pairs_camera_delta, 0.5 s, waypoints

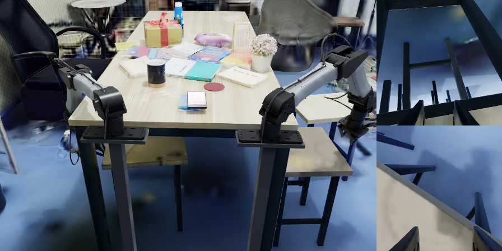R 689 55 1448, 9 66 75, 50 62 -60, 46. L -401 126 1581, 49 65 58, -11 -61 78, 26. Camera 580, 0 -87 -50

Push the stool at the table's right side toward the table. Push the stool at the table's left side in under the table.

R: position x=+11 y=+13 z=+41 rotation rx=+3.1 ry=+10.0 rz=+11.4 grip=-1 | L: position x=+9 y=-11 z=+1 rotation rx=+1.8 ry=+1.6 rz=-1.9 grip=+1
